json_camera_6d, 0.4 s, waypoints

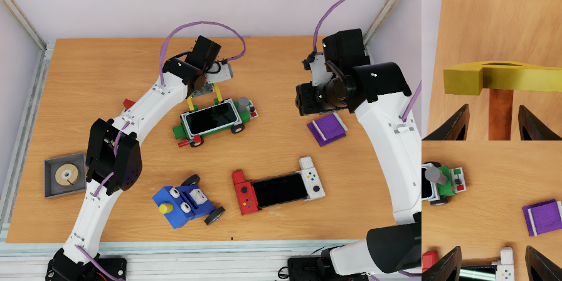R 234 -94 720, -8 -1 100, 99 -15 8, 52. L -33 -196 925, 5 -23 97, 28 94 21, 41. Camera 863, 1 -40 -92
{"right": {"position": [0.234, -0.094, 0.720], "rotation": [-0.150, -0.988, -0.025, 0.985, -0.152, 0.078], "gripper": 0.052}, "left": {"position": [-0.033, -0.196, 0.925], "rotation": [0.958, -0.264, -0.110, 0.282, 0.936, 0.210], "gripper": 0.041}}

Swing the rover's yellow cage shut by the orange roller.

{"right": {"position": [0.233, -0.093, 0.720], "rotation": [-0.150, -0.988, -0.031, 0.984, -0.152, 0.092], "gripper": 0.052}, "left": {"position": [-0.031, -0.193, 0.933], "rotation": [0.957, -0.270, -0.107, 0.286, 0.940, 0.185], "gripper": 0.040}}
